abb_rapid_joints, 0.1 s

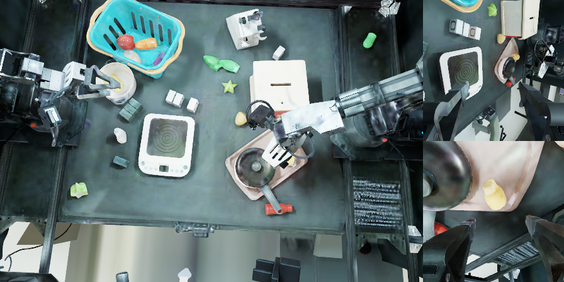R joints 15 -5 35 6 70 54, -98 -235 92, -4 -21 -98, 76 -64 10, 61. L joints 0 -61 60 1 38 90, 5 229 235, -2 -79 -61, -3 -61 79, 62. Camera -269 -26 942, 22 1 -98, 5 -100 0
T_ROB_R: MoveAbsJ [15.4,-5.0,34.7,6.4,69.9,54.2], vmax, fine, tool0;
T_ROB_R: g_MoveTo 61.1;
T_ROB_L: MoveAbsJ [-0.5,-60.6,59.6,0.8,38.3,90.0], vmax, fine, tool0;
T_ROB_L: g_MoveTo 62.4;

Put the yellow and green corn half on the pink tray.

T_ROB_R: MoveAbsJ [14.5,-4.0,31.7,2.7,71.3,65.3], vmax, fine, tool0;
T_ROB_R: g_MoveTo 62.4;
